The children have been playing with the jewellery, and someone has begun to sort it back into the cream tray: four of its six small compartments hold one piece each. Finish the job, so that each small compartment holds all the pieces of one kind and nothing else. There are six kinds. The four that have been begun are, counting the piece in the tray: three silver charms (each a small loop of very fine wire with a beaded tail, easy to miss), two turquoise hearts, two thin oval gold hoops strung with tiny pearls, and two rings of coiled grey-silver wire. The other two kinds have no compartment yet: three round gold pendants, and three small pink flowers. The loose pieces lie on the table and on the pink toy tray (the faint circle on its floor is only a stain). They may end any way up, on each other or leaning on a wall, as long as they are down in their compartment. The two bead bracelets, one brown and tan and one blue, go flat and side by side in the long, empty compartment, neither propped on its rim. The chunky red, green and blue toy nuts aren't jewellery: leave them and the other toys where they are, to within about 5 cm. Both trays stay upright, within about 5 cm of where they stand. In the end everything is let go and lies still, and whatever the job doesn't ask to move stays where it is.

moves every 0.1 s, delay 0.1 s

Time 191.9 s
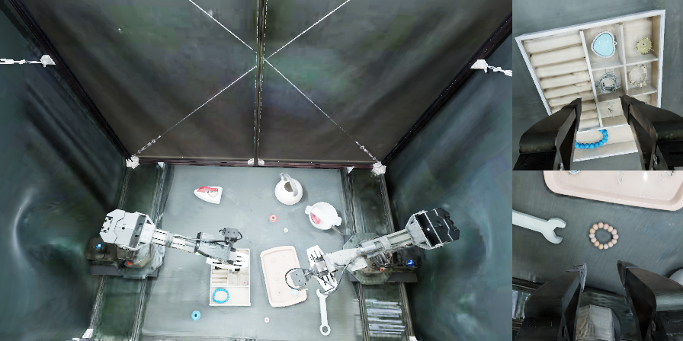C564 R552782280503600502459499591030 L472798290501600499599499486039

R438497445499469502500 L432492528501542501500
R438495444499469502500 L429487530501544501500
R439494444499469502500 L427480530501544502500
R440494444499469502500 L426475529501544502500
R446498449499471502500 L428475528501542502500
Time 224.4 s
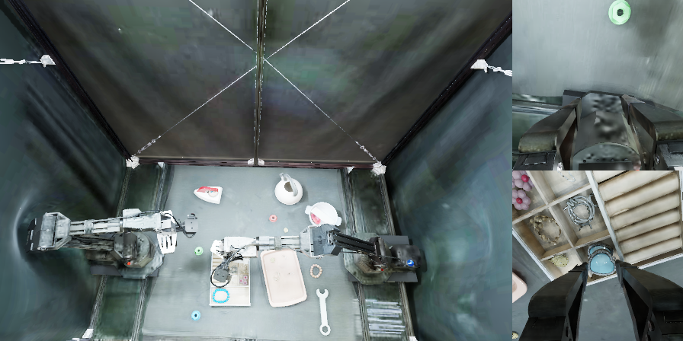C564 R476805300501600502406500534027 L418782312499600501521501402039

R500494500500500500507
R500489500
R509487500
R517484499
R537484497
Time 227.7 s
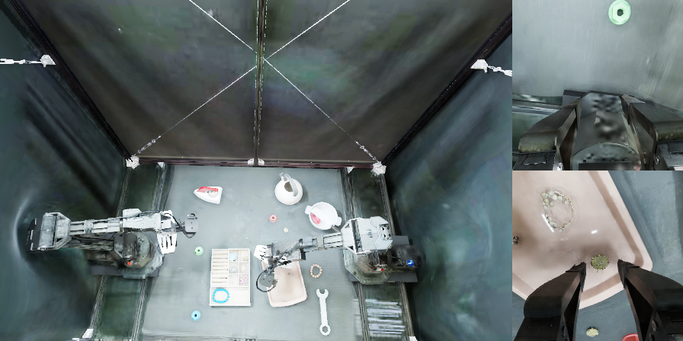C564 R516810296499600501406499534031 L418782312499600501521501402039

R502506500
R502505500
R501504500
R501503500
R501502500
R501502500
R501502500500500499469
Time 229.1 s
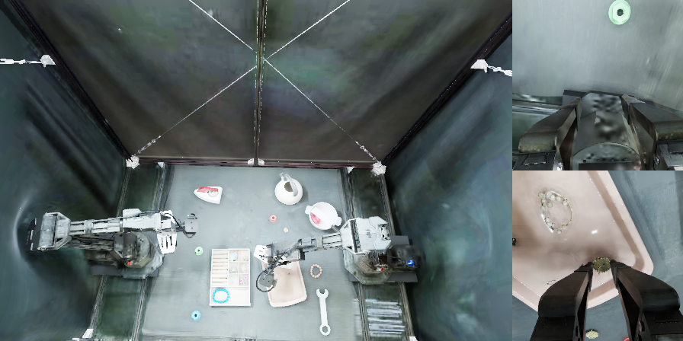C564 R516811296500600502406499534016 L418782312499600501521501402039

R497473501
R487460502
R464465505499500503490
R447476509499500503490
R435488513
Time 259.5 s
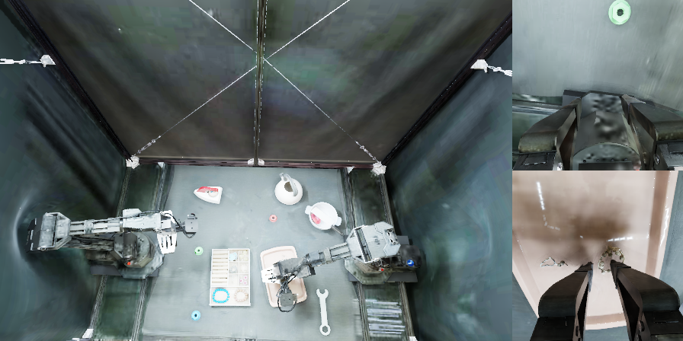C564 R523811281500600501401500487016 L418782312499600501521501402039

R501502500500500500484
R502502500500500499494
R503502501
R503502501
R502501500
R502492500
R502483500
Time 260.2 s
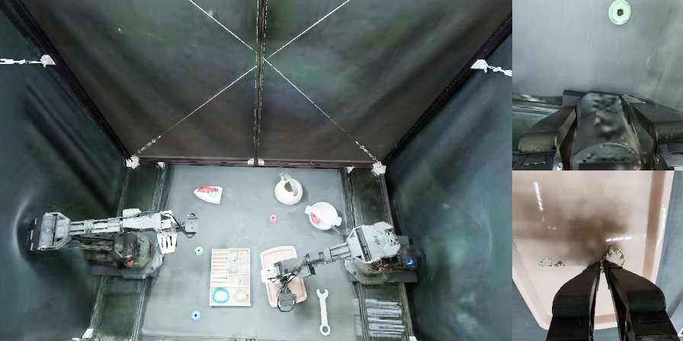C564 R523811281499600501401499486002 L418782312499600501521501402039

R493470502500501500498
R482459502
R456466507500504504498
R436477511500506504498
R425489516500508503498
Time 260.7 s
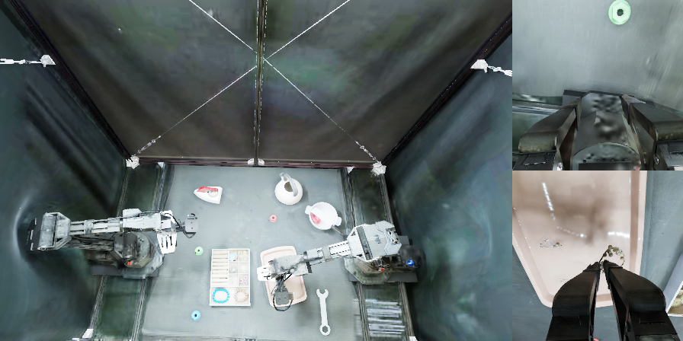C564 R517802283503600501401503489002 L418782312499600501521501402039

R422493517500508503498
R437492513500507503498
R453491509500505503498
R472489504500503504498
R484489502500501504498
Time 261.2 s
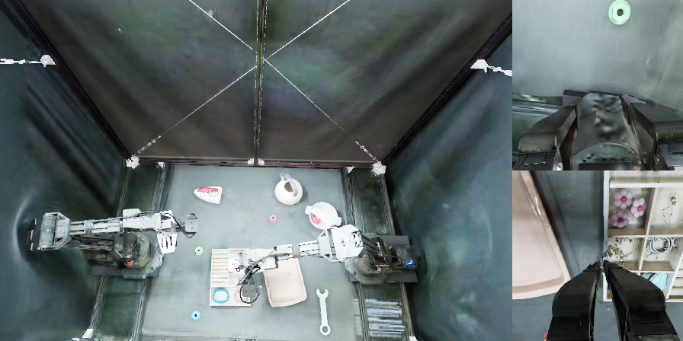C564 R493803288504600501400504498002 L418782312499600501521501402039

R490488500500501504499
R491488501500501504499
R492488501500501504499
R492488500500501504499
R493489501500501503499
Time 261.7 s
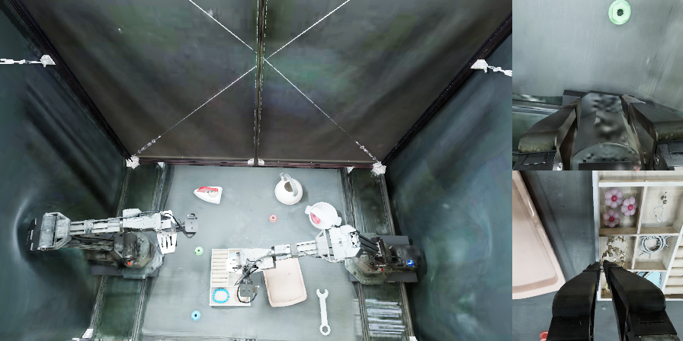C564 R491803288503600501400503498002 L418782312499600501521501402039

R495491501
R497493501
R499495500
R499495500
R499497499
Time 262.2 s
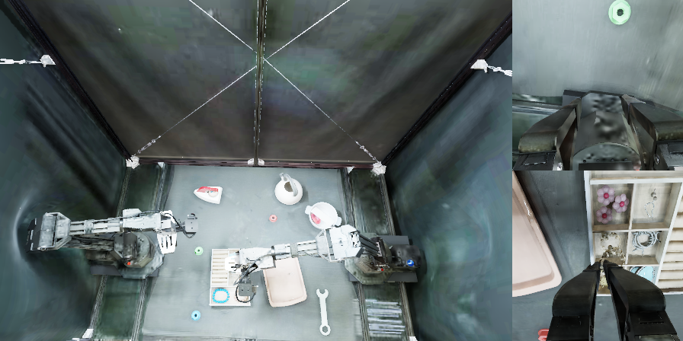C564 R490801289501600501400501499002 L418782312499600501521501402039

hold
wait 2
R500505500
R499510501
R500513500
R502515501
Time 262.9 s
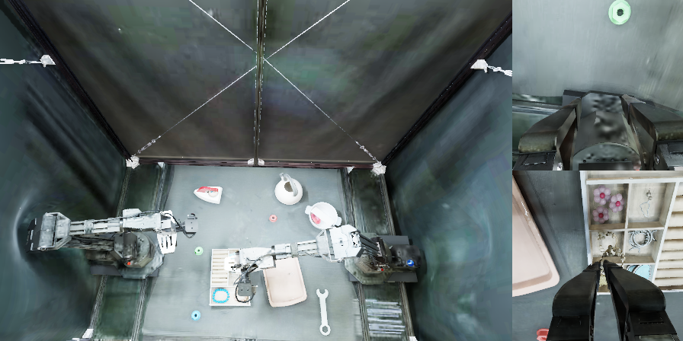C564 R489801289499600501400499499002 L418782312499600501521501402039

R504515501
R506514502
R506513501500500497499
R506513501500500497499
R506513501500500497499
R506513501500500497499
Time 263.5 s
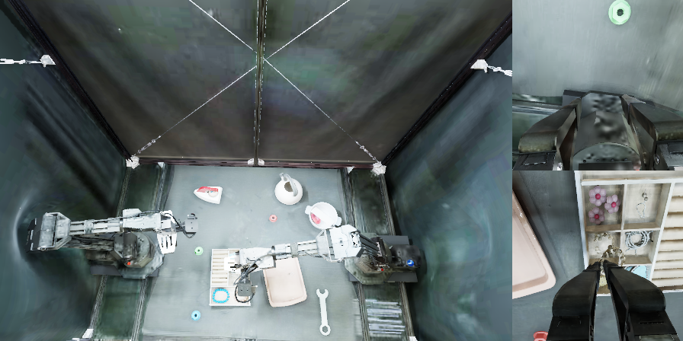C564 R488802289498600501400498499002 L418782312499600501521501402039

R504510501
R503507501
R502504500
R501502500
hold
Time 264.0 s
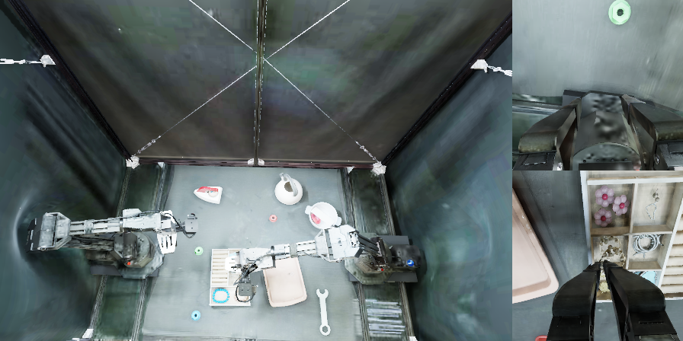C564 R490804289500600501400500499002 L418782312499600501521501402039

hold
hold
R500499500500499500515
R500498500500499500515
R500494500500500500511
R500490500
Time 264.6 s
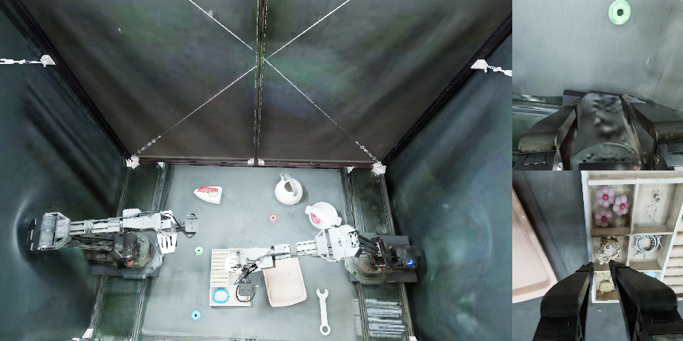C564 R490804289500600501400500499015 L418782312499600501521501402039

R508487503500495500500
R516484505500491501500
R535485512500482502500
R550488516500475502500
R561492519500470502500
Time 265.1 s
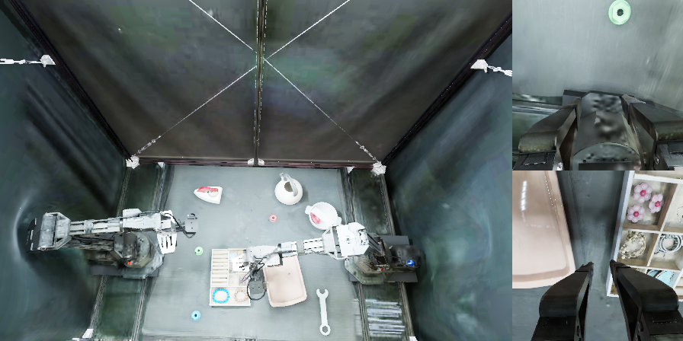C564 R499802291502600501402502482015 L418782312499600501521501402039

R566494522500469502500
R560499520500472501500
R553502517500476501500
R535506510500485500500
R521507506500492500500
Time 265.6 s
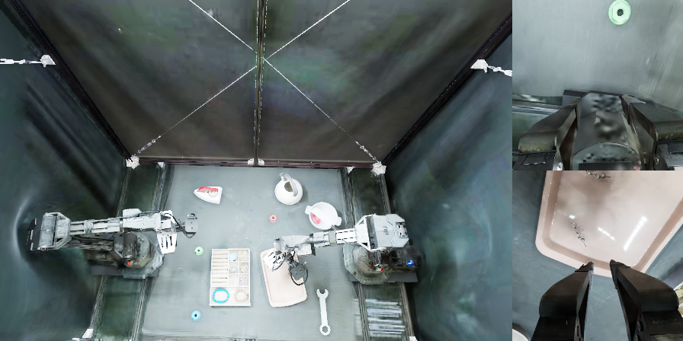C564 R525801299500600501419500441015 L418782312499600501521501402039

R510506502500497500500
R504502501
hold
hold
hold
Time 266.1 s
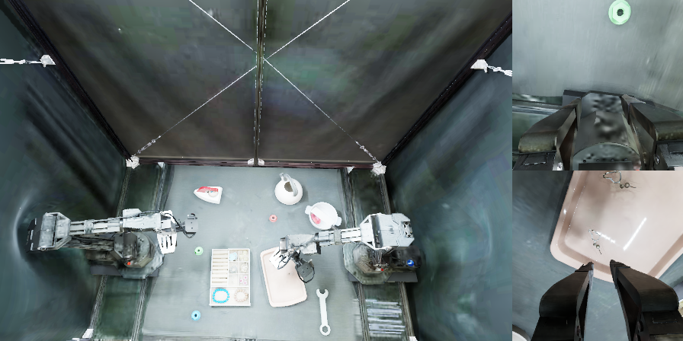C564 R529803300500600500422500438015 L418782312499600501521501402039

R501509501500501500500
R502517501500503499500
R502522501500503499500
R502522501500503499500
R502518501
R502513501
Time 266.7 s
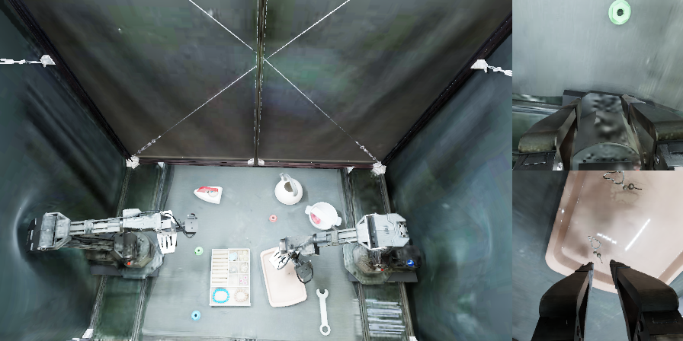C564 R529808300499600500420499439015 L418782312499600501521501402039

R502509500
R502506500
R502504500
R503504500
R502503500
R502503500
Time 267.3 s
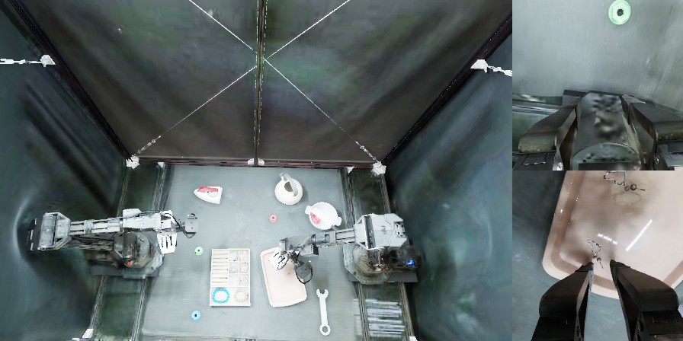C564 R529810300499600500420499440015 L418782312499600501521501402039

R502503500
R501502500
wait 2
R502502500
R502502500500500499484
R501501500500500499484
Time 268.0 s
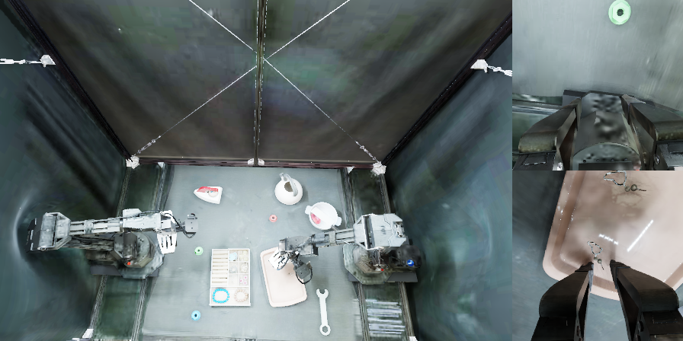C564 R529811300499600500420499441010 L418782312499600501521501402039

R501501500500500499494
R501501500
R502502500
R502502501
R502494501
R501485501
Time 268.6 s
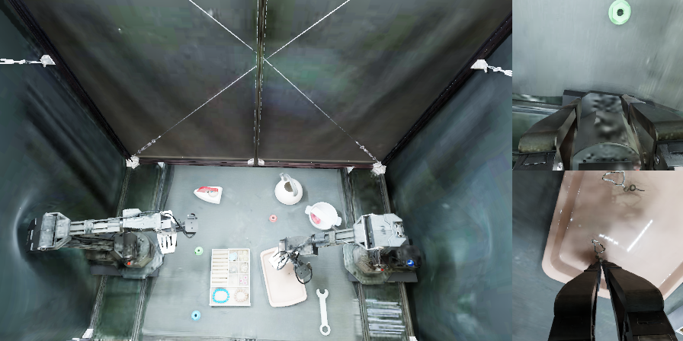C564 R529811300499600500420500441000 L418782312499600501521501402039

R496471499501501500500
R487456497501502502500
R467462488500508503500
R451475479500514503500
R437487471500518503500
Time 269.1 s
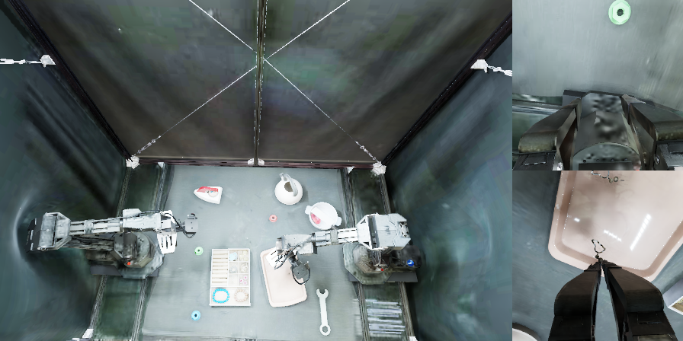C564 R525801299503600501414503448000 L418782312499600501521501402039

R430492466500519503500
R426492465500520503500
R425493465500521503500
R428491466500520503500
R430490468500520503500
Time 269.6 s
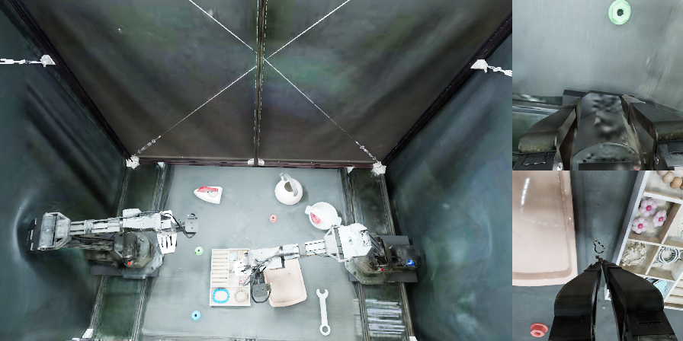C564 R495802287503600501402503481000 L418782312499600501521501402039

R446489474500514503500
R461488480500509504500
R477485488499504504500
R487485492499501504500
R492484495499500504500
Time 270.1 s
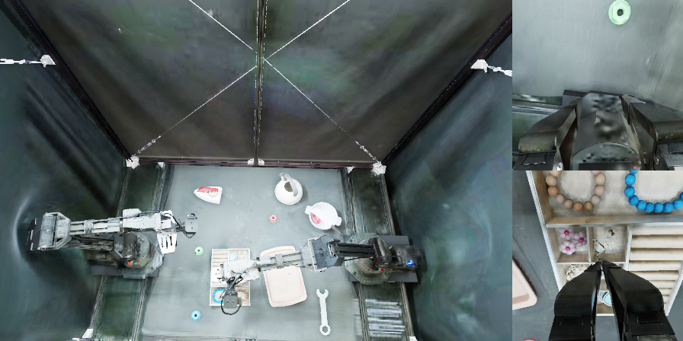C564 R479803280504600502400504500000 L418782312499600501521501402039

R493485495499499505500
R493484495499499505500
R493485495499499504500
R494485495499499504500
R496487496499499503500
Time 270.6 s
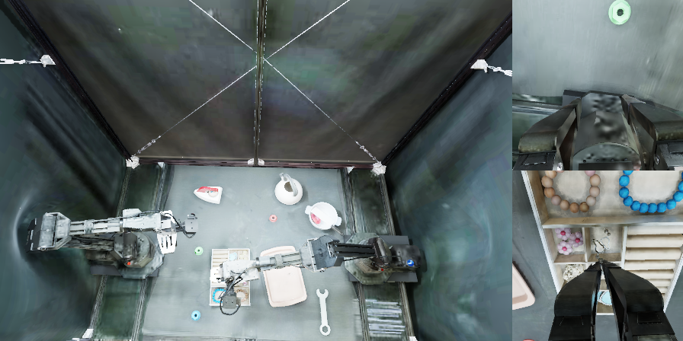C564 R478803279503600502400503500000 L418782312499600501521501402039

R497490498
R498493499
R499496500
R499497500
hold
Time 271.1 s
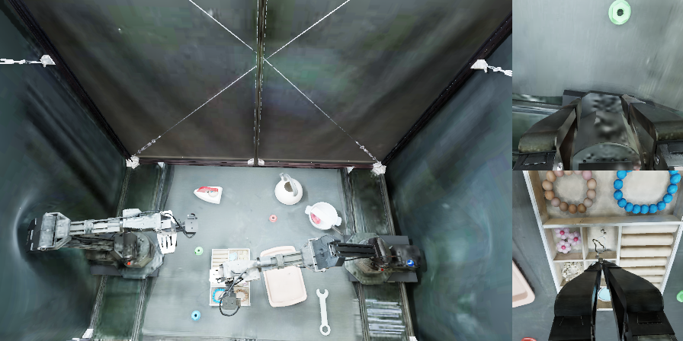C564 R477800279501600501400501500000 L418782312499600501521501402039

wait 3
R500504500
R500508500
R500514500
R502519500
R504523501
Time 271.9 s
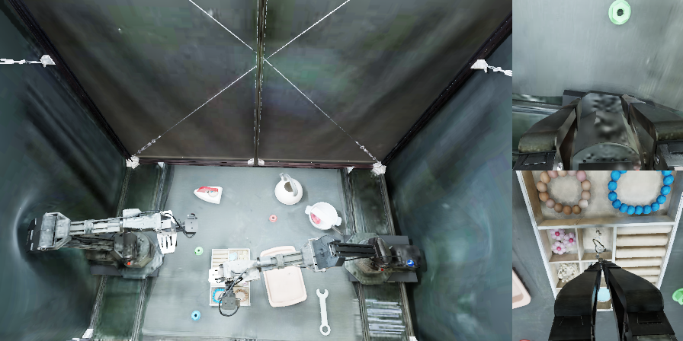C564 R476800278498600501400498499000 L418782312499600501521501402039

R505526501
R505525501501500497500
R506523501501500497500
R507520501501500496500
R506517502501500496500
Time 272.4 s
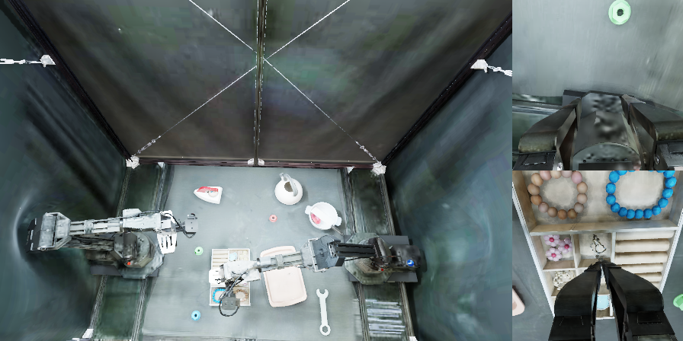C564 R475803278497600501400497499000 L418782312499600501521501402039

R506516502501500496500
R506516501501500496500
R506515501501500497500
R505511501
R503507501
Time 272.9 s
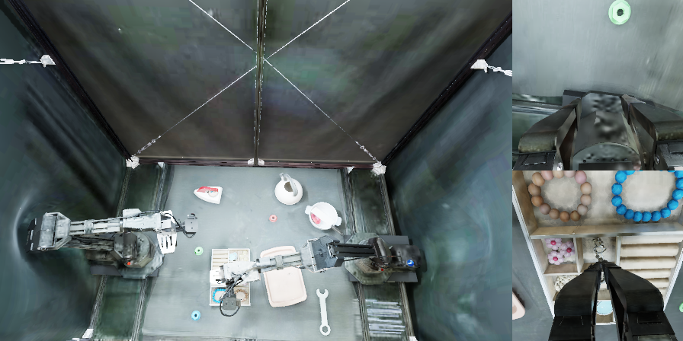C564 R476806278499600501400499499000 L418782312499600501521501402039

R502505501
R501503501
hold
hold
hold
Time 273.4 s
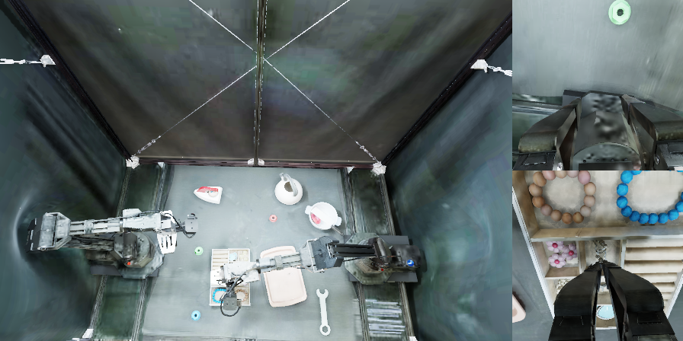C564 R477808278500600502400500499000 L418782312499600501521501402039

R500500500500500499514
R500498500500500500509
R499491500500500500506
R498482500
R497476500
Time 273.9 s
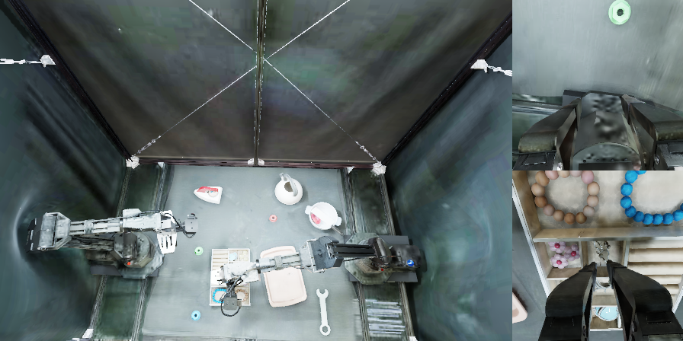C564 R477808279502600502400502499009 L418782312499600501521501402039

R496472500
R505476500499493503500
R514481501499486503500
R537485502499470503500
R555489503499458502500
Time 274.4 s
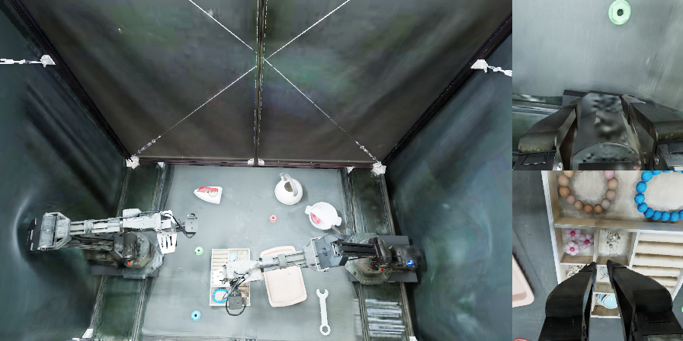C564 R482803279503600502401503486009 L418782312499600501521501402039

R567489503499450502500
R573493503499447502500
R576495503499446501500
R576497505499446501500
R569500504500452500500
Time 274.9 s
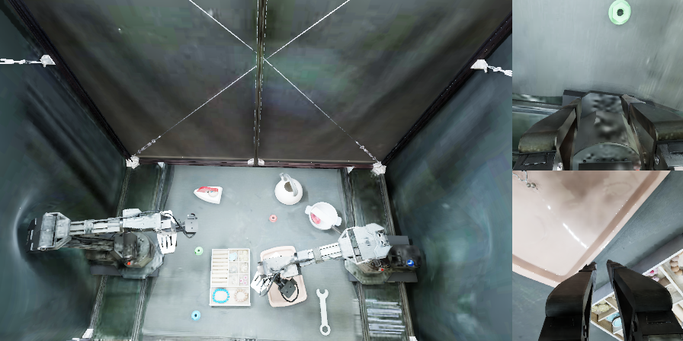C564 R513800281500600501443501418009 L418782312499600501521501402039

R563504503500457500500
R543508502500472499500
R526510501500484499500
R512509502501494499500
R506505500
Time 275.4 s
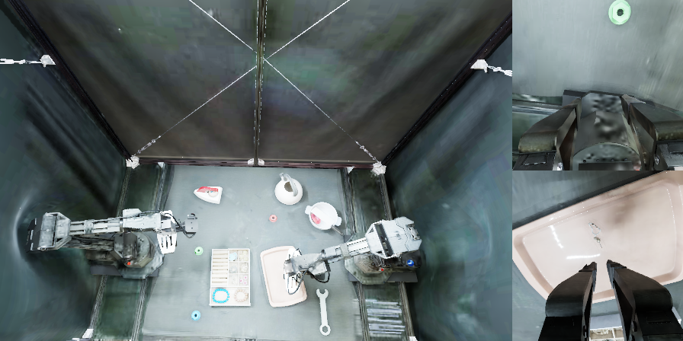C564 R533802283500600500488500401009 L418782312499600501521501402039

R504503500
R503503500
R503503500
R503502500
R503502500
R502502501
R501502500
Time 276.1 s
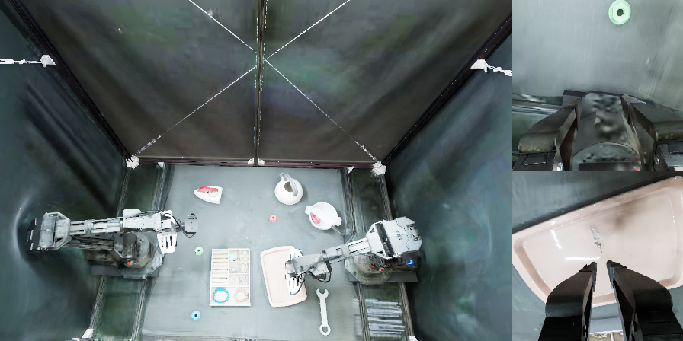C564 R534802283500600500490500401009 L418782312499600501521501402039

hold
R501510500500500499507
R501518500500500499507
R500521500
R500520499
R500515499
R500511500
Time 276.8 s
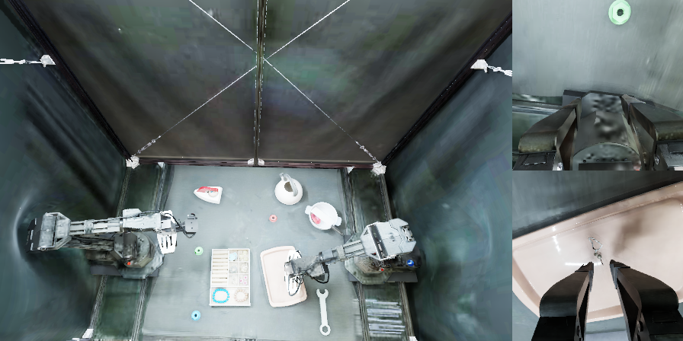C564 R535809283500600500490500400015 L418782312499600501521501402039

R500506500
R500503500
hold
hold
R500501500500500500484
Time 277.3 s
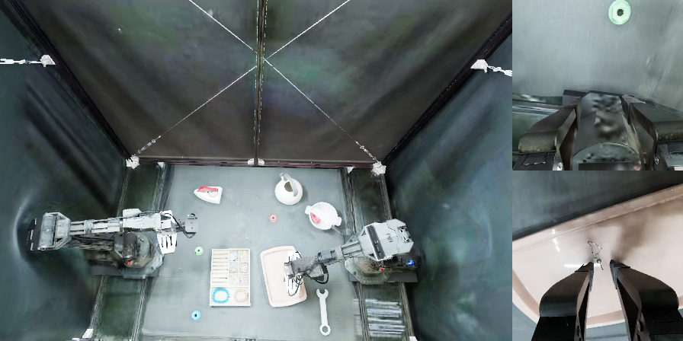C564 R534811282500600500490500400015 L418782312499600501521501402039

R500501500500500500484
R500501501500500500495
hold
hold
hold
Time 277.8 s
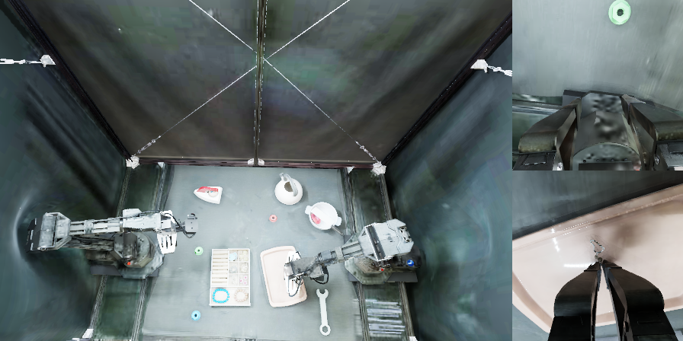C564 R534811282500600500491500400000 L418782312499600501521501402039

R501493501
R501485501
R495470501500504500500
R488457500499507502500
R464463497499522503500
R447475496500535503500
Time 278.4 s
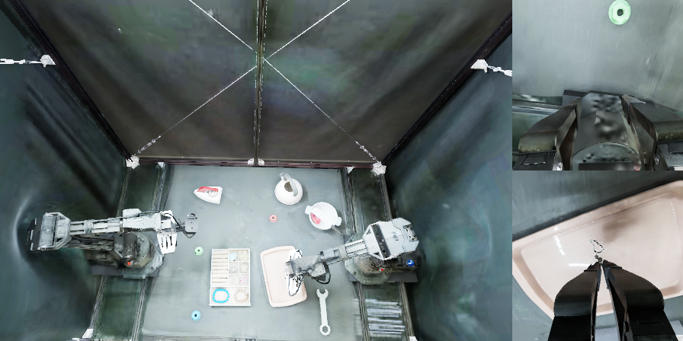C564 R534803282503600501484501401000 L418782312499600501521501402039

R432487495500546502500
R424492495500551502500
R420493495500553503500
R419493495500553503500
R422491495500551503500
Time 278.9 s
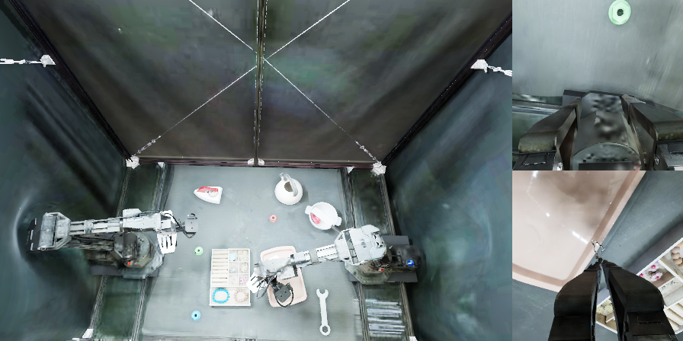C564 R505801279503600501420503440000 L418782312499600501521501402039

R425490495500550503500
R441488496500537503500
R458487498499525503500
R474485499499513504500
R485484499499505504500
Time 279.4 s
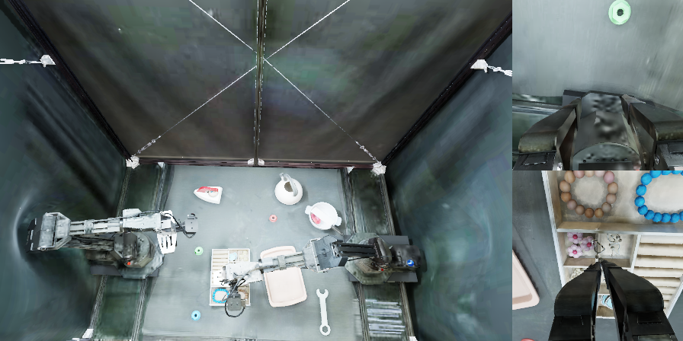C564 R480803278504600502400504496000 L418782312499600501521501402039

R491484500499501504500
R492484500499501505500
R492484500499501505500
R493484499499501504500
R494485499499501504500
